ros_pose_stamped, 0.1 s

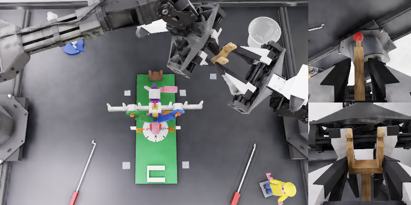R 91 -146 288, 48 85 20, 83 -52 20, 37. L 110 -133 249, -12 -57 -81, 83 -50 23, 21. Camera -156 -7 800, 29 1 -96, -1 -100 -1
right_pose: {position: {x: 0.0911, y: -0.1462, z: 0.2882}, orientation: {x: -0.509, y: -0.373, z: -0.707, w: 0.320}}
right_gripper: {position: 0.0368}
left_pose: {position: {x: 0.1098, y: -0.1332, z: 0.2493}, orientation: {x: 0.845, y: 0.440, z: -0.192, w: 0.236}}
left_gripper: {position: 0.0210}

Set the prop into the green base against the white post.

right_pose: {position: {x: 0.0913, y: -0.1463, z: 0.2881}, orientation: {x: -0.509, y: -0.373, z: -0.707, w: 0.320}}
right_gripper: {position: 0.0000}
left_pose: {position: {x: 0.1098, y: -0.1342, z: 0.2451}, orientation: {x: 0.848, y: 0.437, z: -0.192, w: 0.233}}
left_gripper: {position: 0.0000}
